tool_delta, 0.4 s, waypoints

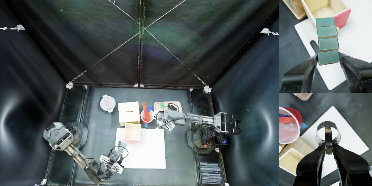R 162 1053 265, 1 100 1, 74 -1 -68, 11. L -108 1102 89, 34 70 63, 87 2 -49, 36. Camera 1241, 2 90 43, 100 -2 0

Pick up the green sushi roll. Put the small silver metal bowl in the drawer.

R449458479502499493489 L511531491497500502464
